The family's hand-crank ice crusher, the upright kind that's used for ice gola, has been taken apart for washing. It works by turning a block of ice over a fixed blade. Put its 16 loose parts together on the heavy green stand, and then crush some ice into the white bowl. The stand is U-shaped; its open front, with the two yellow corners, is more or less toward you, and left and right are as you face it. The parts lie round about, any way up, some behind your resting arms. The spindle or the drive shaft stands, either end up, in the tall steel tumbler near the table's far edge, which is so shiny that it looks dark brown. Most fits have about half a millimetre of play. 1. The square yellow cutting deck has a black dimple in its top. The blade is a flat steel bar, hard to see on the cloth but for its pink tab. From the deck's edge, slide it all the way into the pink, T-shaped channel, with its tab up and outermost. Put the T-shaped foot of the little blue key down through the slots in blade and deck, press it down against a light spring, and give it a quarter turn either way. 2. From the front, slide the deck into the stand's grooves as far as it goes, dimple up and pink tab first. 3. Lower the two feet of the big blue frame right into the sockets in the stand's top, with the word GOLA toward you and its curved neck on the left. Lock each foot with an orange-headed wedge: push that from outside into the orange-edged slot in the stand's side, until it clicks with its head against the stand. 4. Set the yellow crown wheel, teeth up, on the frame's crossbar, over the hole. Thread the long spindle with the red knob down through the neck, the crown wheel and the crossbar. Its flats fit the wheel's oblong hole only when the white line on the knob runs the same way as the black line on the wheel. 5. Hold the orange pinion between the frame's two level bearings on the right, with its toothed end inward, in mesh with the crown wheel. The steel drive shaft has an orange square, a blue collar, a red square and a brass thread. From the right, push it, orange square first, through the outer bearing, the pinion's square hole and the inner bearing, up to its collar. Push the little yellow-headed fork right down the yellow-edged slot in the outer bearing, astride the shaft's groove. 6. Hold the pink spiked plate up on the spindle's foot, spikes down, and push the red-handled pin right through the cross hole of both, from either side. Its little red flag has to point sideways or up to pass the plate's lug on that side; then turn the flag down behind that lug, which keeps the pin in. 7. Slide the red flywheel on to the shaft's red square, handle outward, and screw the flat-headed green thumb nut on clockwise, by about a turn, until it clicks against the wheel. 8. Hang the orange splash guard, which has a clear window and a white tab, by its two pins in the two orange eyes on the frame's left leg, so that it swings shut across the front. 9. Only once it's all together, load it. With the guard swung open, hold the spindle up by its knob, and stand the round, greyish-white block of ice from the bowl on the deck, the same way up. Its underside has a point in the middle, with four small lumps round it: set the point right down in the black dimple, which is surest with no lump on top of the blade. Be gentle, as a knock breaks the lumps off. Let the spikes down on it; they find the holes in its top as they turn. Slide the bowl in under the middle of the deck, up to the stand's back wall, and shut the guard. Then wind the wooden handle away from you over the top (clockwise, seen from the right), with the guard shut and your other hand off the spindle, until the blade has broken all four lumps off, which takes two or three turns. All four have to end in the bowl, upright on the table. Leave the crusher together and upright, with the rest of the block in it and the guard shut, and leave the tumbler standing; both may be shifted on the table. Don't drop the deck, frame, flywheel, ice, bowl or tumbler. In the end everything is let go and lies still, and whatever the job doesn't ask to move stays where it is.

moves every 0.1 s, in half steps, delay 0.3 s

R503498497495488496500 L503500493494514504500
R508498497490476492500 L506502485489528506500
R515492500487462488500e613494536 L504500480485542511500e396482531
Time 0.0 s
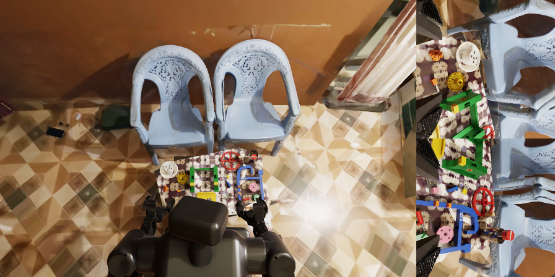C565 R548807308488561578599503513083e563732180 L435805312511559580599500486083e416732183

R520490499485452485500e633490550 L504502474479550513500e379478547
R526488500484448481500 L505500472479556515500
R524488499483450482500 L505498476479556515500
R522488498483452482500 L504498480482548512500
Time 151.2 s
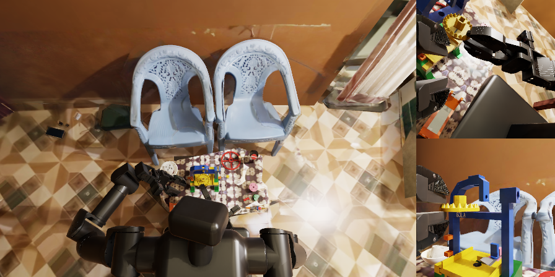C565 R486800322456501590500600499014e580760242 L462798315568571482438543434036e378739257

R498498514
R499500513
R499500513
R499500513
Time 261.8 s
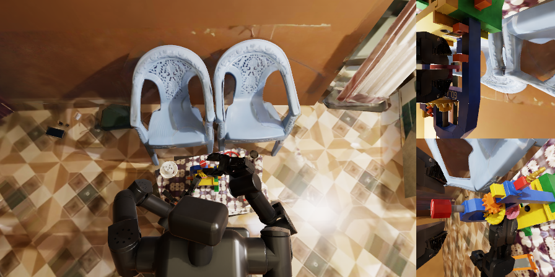C565 R493772342428565525467500406046e572760262 L485816340553502585502400501007e413742295

R528510479500492489500
R540544467502486475500
R553570455502478464500
R563586446500474457495
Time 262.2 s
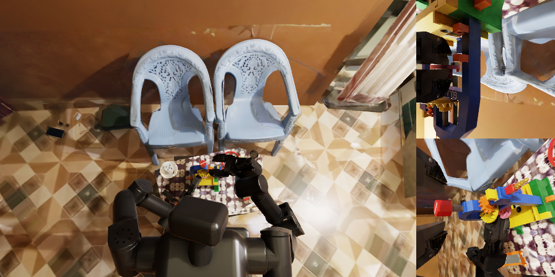C565 R499771340431568524469502405046e579757262 L485816340553502585502400501007e413742295

R568588446499474454495
R566592445500474452500e567442517
R563596446500474452500e554444522
R563598446500472452500
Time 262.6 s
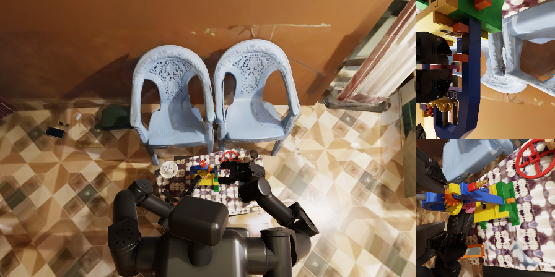C565 R512785332448584516484509402045e591750261 L485816340553502585502400501007e413742295

R562602450497472454500
R562606450497474454500
R560608453498474452500
R559608451496474451495
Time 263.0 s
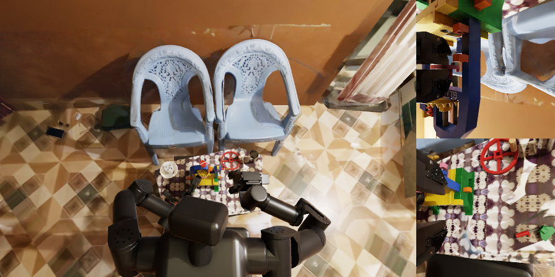C565 R526804323477597512504513401042e600741264 L485816340553502585502400501007e413742295

R558608453497474454495
R554596457498478458494e470514525
R549584460496480464500e468516526
R533558477498484473500
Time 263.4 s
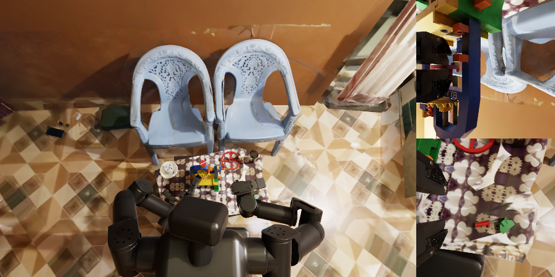C565 R539824316509599511525509404040e597741268 L485816340553502585502400501007e413742295

R525542480499490480500
R510520491499494491500
R502508494
R497502497
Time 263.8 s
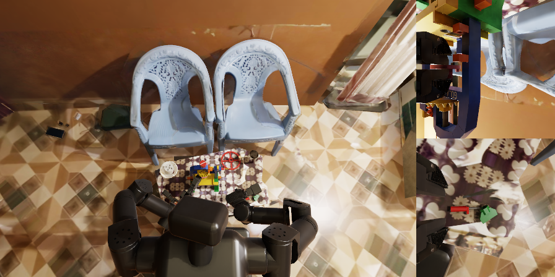C565 R548839310529595513537501407036e592744272 L485816340553502585502400501007e413742295

hold
hold
R502516501
R503530503
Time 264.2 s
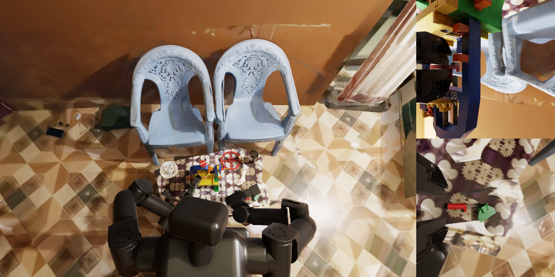C565 R549840309532594513538500408036e591745272 L485816340553502585502400501007e413742295

R507540503500498500500
R507546503499496502500
R509536499
R504524500
R501514498e492500508
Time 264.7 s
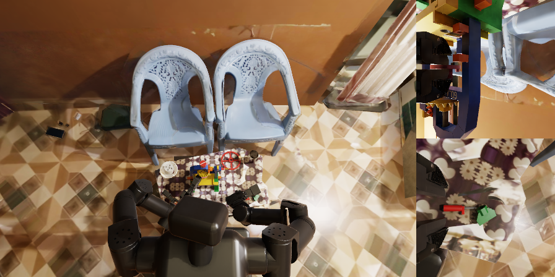C565 R550846310531594514540501408036e590746271 L485816340553502585502400501007e413742295

R499510497e494500510
R497504501500500500466
R496502500500500500466
R496502498498500499474
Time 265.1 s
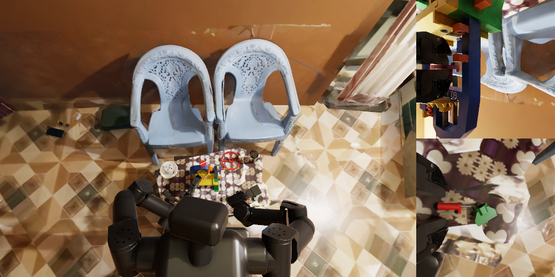C565 R552851310531594514540500408036e590747270 L485816340553502585502400501007e413742295

R496500498498498499490
R496500498500498500490
R497502497500500500490
hold
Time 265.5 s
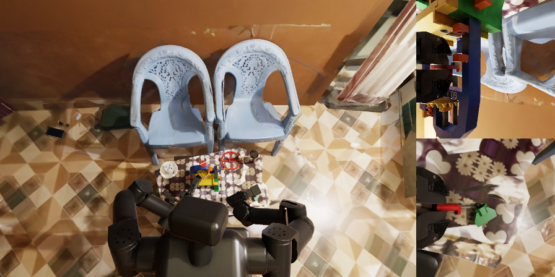C565 R552851310531594514540500408012e589747271 L485816340553502585502400501007e413742295

R497502497
R497500497
R497500497
hold
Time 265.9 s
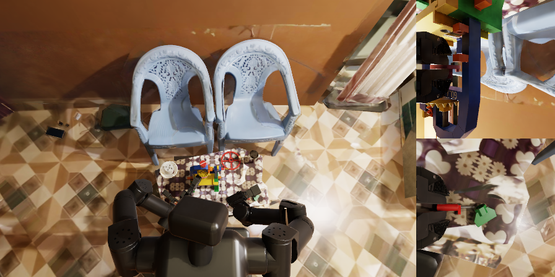C565 R551851310531594514540500408012e590747271 L485816340553502585502400501007e413742295

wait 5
R498482499
R500464500
R495456507500494500490
R487456510501488498490
R471460512499476497490
R462462513498466495490
R448460515499452493490
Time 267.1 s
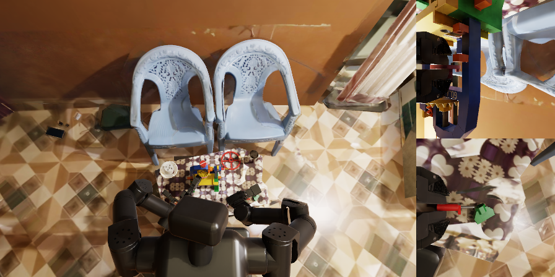C565 R551845310531594514542499409012e591745273 L485816340553502585502400501007e413742295

R435460516497442492490e485470557
R430458519497438490490e479466563
R433456522497438490490
R431458519497438490490
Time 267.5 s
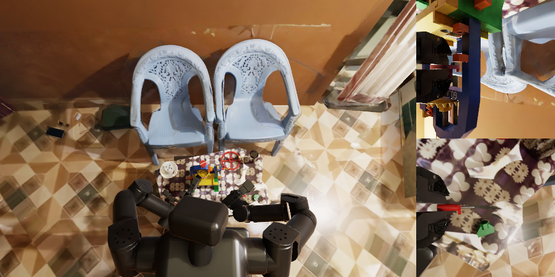C565 R542837312531593521565495424012e591741279 L485816340553502585502400501007e413742295

R431456519497440490490
R431456519497440490490
R431456521497440490490
R431456521497440490490
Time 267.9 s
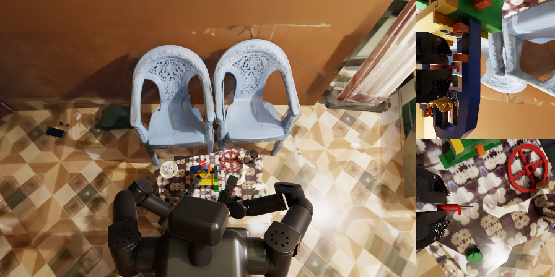C565 R528829314526592530591488459012e586734290 L485816340553502585502400501007e413742295

R431456521497440490490e455440562
R431456521497440490490e449432561
R432454524499438491490
R444462527501452492490
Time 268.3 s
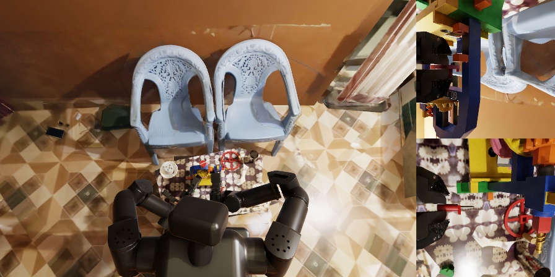C565 R514821317517591537598481501012e580726300 L485816340553502585502400501007e413742295

R455470531500464494490
R470484531500480496490
R483490532503494499490
R489496526e483480510
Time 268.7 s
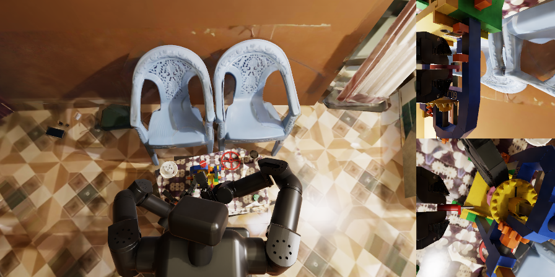C565 R500813320507592540588476541012e570715310 L485816340553502585502400501007e413742295

R489498521e483478510
R495498517
R501500509
hold
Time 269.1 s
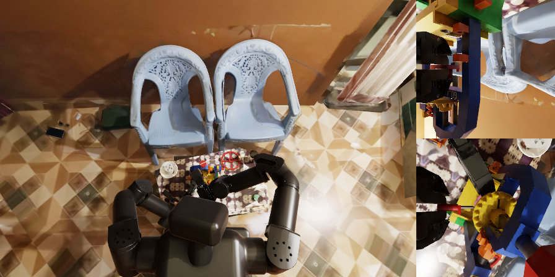C565 R497812325506591540587475543012e566711312 L485816340553502585502400501007e413742295

hold
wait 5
R498498504500496500490
R500496506500494500490
R501496509502494501490
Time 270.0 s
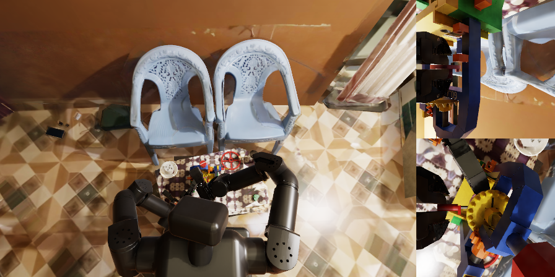C565 R497812326506591541587475543012e565710313 L485816340553502585502400501007e413742295

R501498507
R501500503
hold
hold
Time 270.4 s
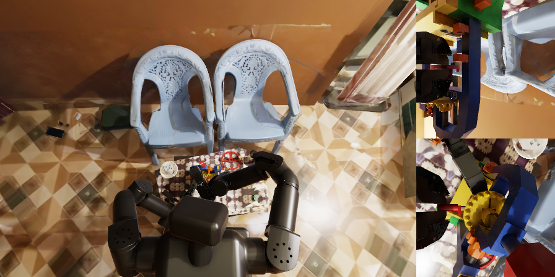C565 R496812327505591541585475546012e565709313 L485816340553502585502400501007e413742295

R502500501
R498500506500498500490
R496500509
R495498511503498499490
R494498510
R493498512
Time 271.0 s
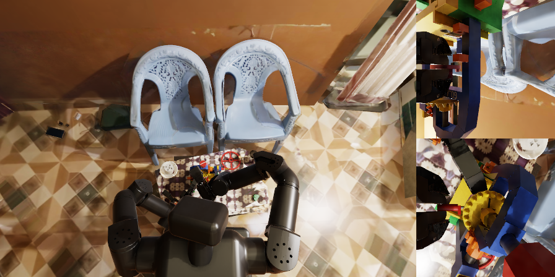C565 R496812328504591541585475546012e565708313 L485816340553502585502400501007e413742295

R491498516
R490498513
R491498511
R490498513
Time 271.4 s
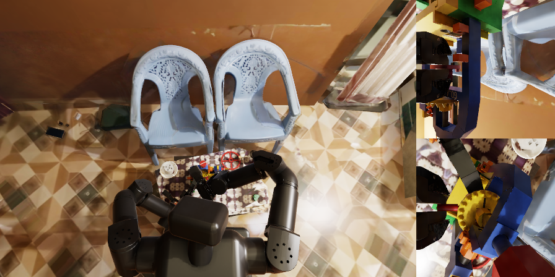C565 R495812330505591542584474547012e564708314 L485816340553502585502400501007e413742295

R491496511
R491496511
R491498511
R491498511
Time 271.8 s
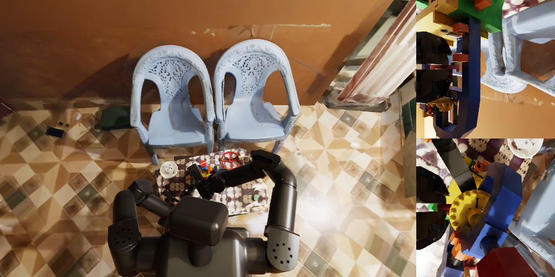C565 R494812332505591542584474547012e563708314 L485816340553502585502400501007e413742295

R495498507e503508497
R497496503e506508496
R495498502
R497498503
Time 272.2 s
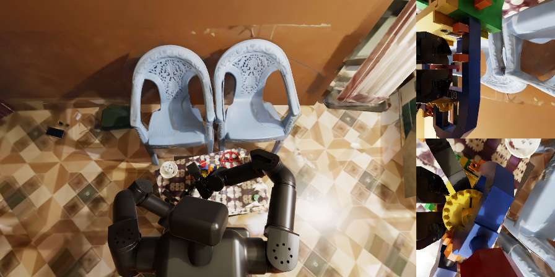C565 R493812334505591542584474547012e562708314 L485816340553502585502400501007e413742295

R497498503
R497498503
R497498503
R497498503
R497498503
R497498501
R497498501499498502514
R497498501499498502510
R499498502500500500509
R503500497
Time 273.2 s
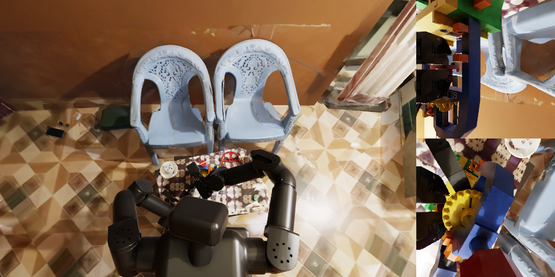C565 R493812334504591542584474547012e562709314 L485816340553502585502400501007e413742295

R503500497
R503502497
R503502497
R503486488
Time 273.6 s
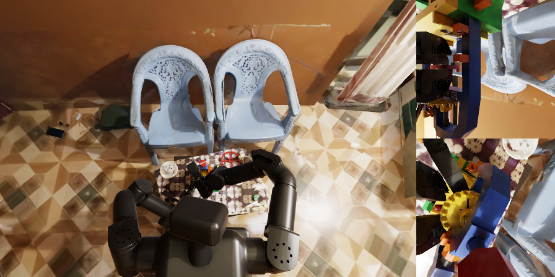C565 R492812335504591542584475547021e562708314 L485816340553502585502400501007e413742295

R503470482501498498500
R505472483507486494500
R510486487513478490500
R516500492519468486500
R518510492524460484500
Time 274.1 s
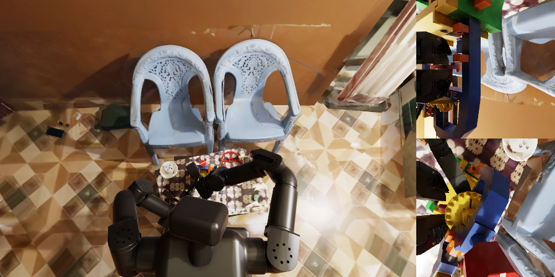C565 R492808333504590544583473549022e563707314 L485816340553502585502400501007e413742295

R523514492525458480500
R523516490526460478500e494516498
R527516492530460475500e493526495
R528520485530458475500
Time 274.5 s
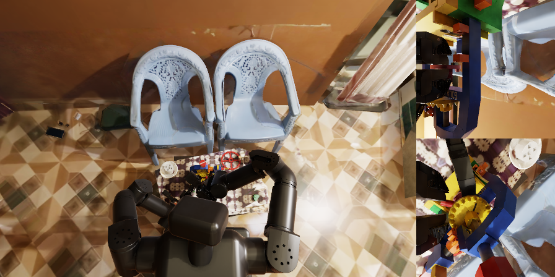C565 R494807333499582558567458561022e562706315 L485816340553502585502400501007e413742295

R521518485524466479513
R521516487518476482513
R521516491525472480510e503542488
R525518493534464475500e509556482
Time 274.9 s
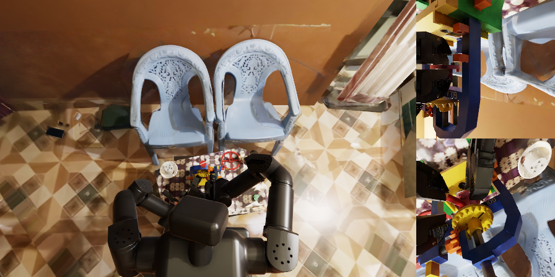C565 R498809333490566575538433564024e559710314 L485816340553502585502400501007e413742295

R529524486537464472500
R521520485539466473500
R515520478539472475500e568618413
R501514472540472477500
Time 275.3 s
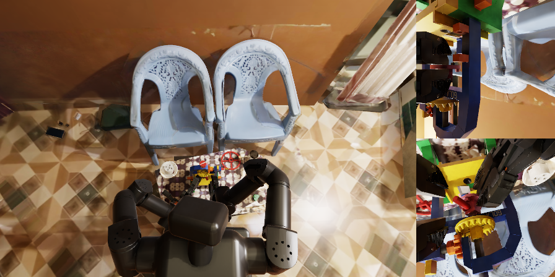C565 R500810333481550584516417553034e560718311 L485816340553502585502400501007e413742295

R492512471541472478500
R492512471545470480500
R494514472540476482500
R497514475535480484500
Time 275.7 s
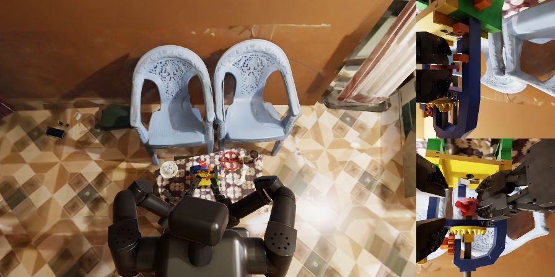C565 R500810331466525591492403524034e569737297 L485816340553502585502400501007e413742295

R497510481524486488500
R499510487516490492500
R499506491508494497500
R502506494e507508488
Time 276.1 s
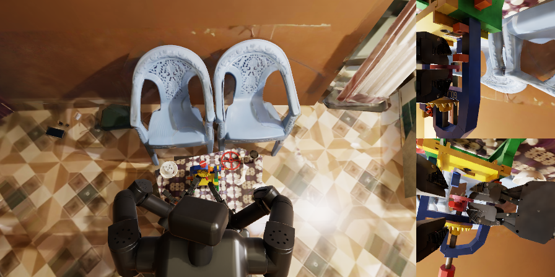C565 R498811327452503588479402492034e569746289 L485816340553502585502400501007e413742295

R502504494e508506490
R507506494
R504504495
R503504497
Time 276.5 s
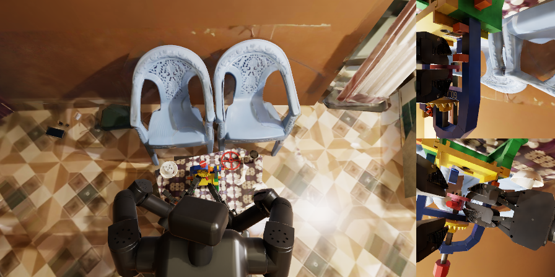C565 R497811327450499586479403487034e569748287 L485816340553502585502400501007e413742295

R503504497
R503504497
R503504497
R503504497
R502504496
R501502498
hold
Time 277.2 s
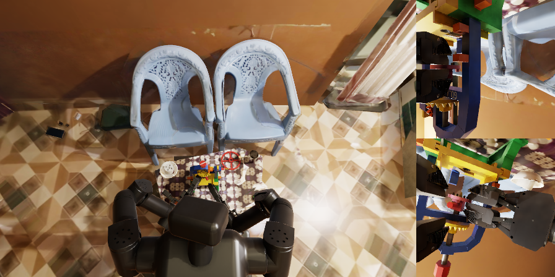C565 R497811327450500587479403487034e569748287 L485816340553502585502400501007e413742295

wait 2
R495502511
R488504523
R482504534
R481504535e499502497
R484500528e508506490
R495502517
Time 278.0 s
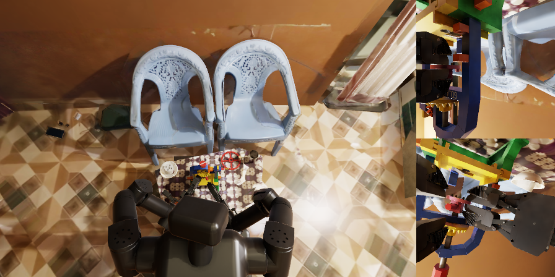C565 R495812330450501587478403488034e568748287 L485816340553502585502400501007e413742295

R495502511
R494500508
R495498507499498502467e510504491
R498498504500500500467e511504489
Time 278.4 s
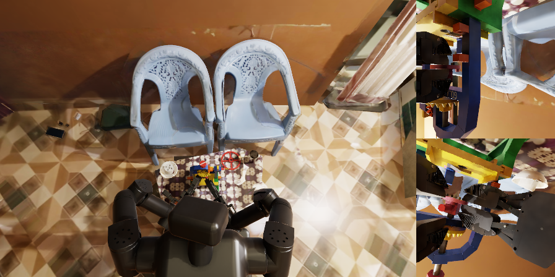C565 R493813334450501587478403488034e568748287 L485816340553502585502400501007e413742295

R503502499498502499475
R499502497497500501489
R499502497499500502489
R499502497500500500489
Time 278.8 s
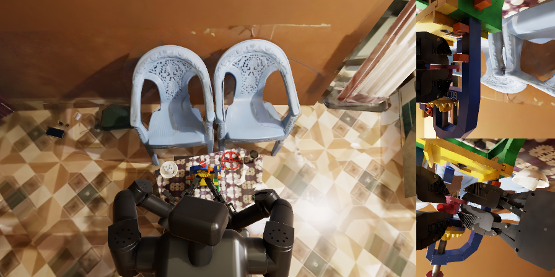C565 R493812335450500586478403488012e569748286 L485816340553502585502400501007e413742295

hold
hold
hold
hold
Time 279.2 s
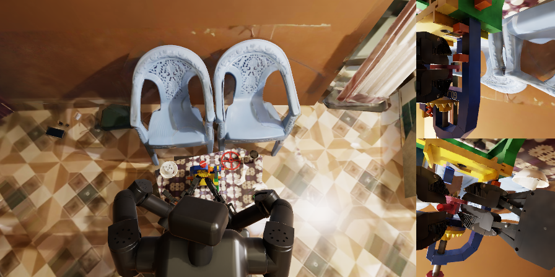C565 R493812335450500586478403488013e569749286 L485816340553502585502400501007e413742295

R500502500492500514490
R498500504484500528490
R499498502481500535490
R499498502479500535490e536500480
R499498502479500535490e536502476
R499500502479502535490
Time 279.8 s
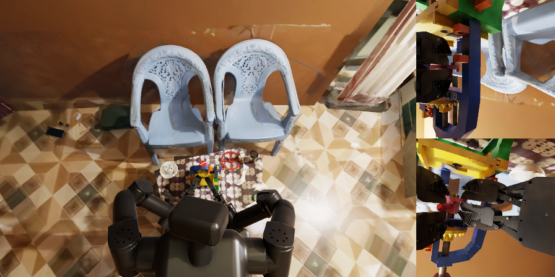C565 R493812335450500586491401495013e571748285 L485816340553502585502400502007e413742295

R499498502481502535490
R499498502481500535490
R501498503479500535490
R502500501480500533490e521504476
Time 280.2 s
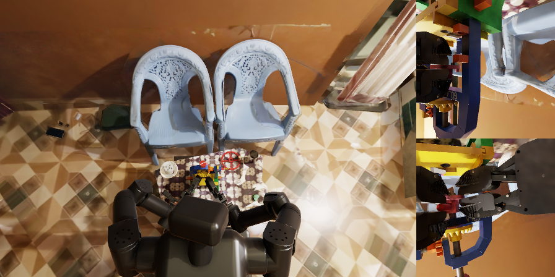C565 R493812335450500586515402509013e578748282 L485816340553502585502400502007e413742295

R502500501482500534490e518508473
R502500501481502535490
R501500503480502533490
R501502503480500533490
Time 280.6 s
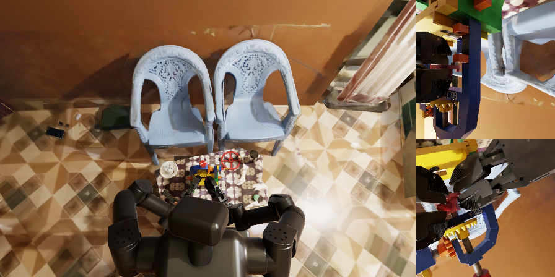C565 R493812335449500586538410522013e581747279 L485816340553502585502400501007e413742295

R501502503480500533490
R501502503480500533490
R502502501480500533490
R502502501480500533490e501512477
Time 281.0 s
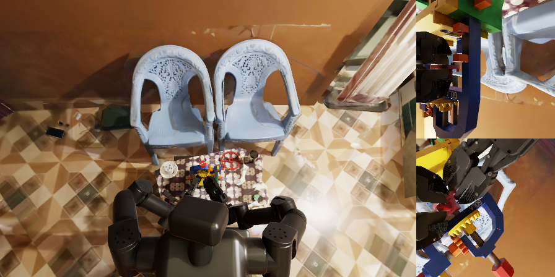C565 R493812335450500587559426534013e583749276 L485816340553502585502400501007e413742295

R502502501480500533490e497516475
R502502501480500533490
R502502501482502534490
R501502503482502534490
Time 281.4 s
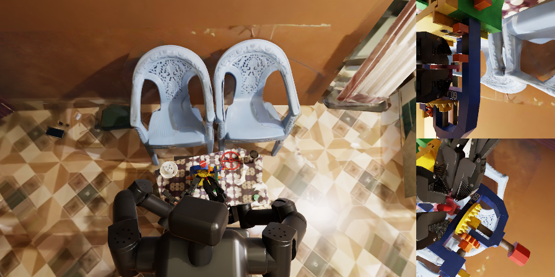C565 R493812335450500586574448543013e582750273 L485816340553502585502400501007e413742295

R499502502480500533490
R501502503481500531490
R502502501483500532490
R500502500482500534490
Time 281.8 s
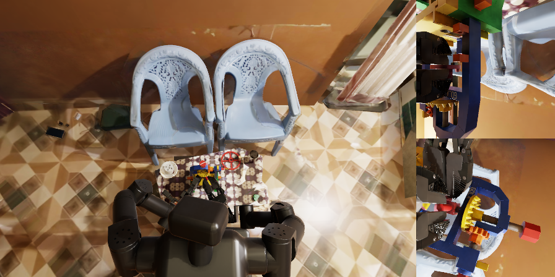C565 R493812335450500587584475548012e580753270 L485816340553502585502400501007e413742295

R500502500488500519490
hold
Re502502490
Re502502490
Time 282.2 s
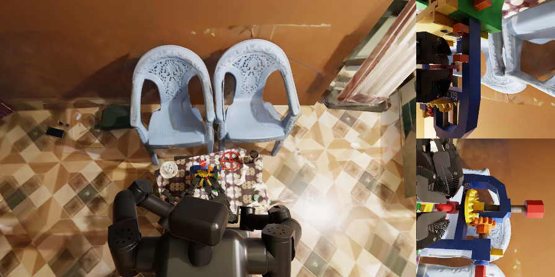C565 R493812335450500587587500550012e577756267 L485816340553502585502400502007e413742295

R500500500
hold
hold
hold
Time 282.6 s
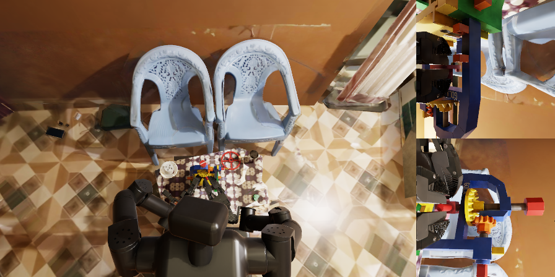C565 R493812335450501587587502550012e578756266 L485816340553502585502400502007e413742295

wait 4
L500500500500500500515
L500500500500500500515
L500500500499500502513
L497504501499500502506
L496506500
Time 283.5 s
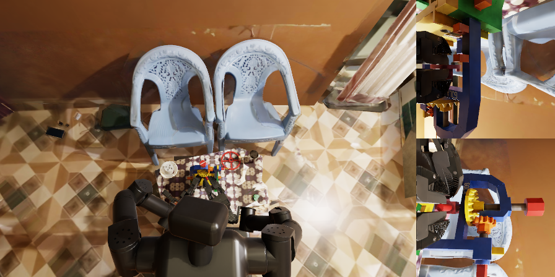C565 R493812335450501587587501550013e578756266 L485816340553502585501400501012e413742295

L496508500
L496508500
L496508498
L488508487
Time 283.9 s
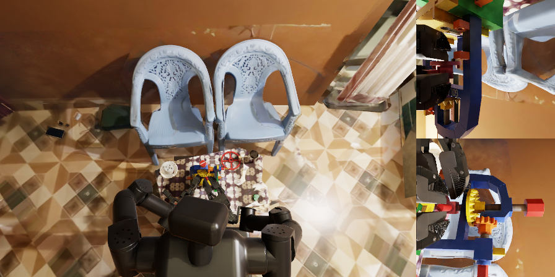C565 R493813335450501586586501550013e578756266 L485815340553501585501400500020e413742295

L481506473
L472508463
L467510460
L470512468
L475514477
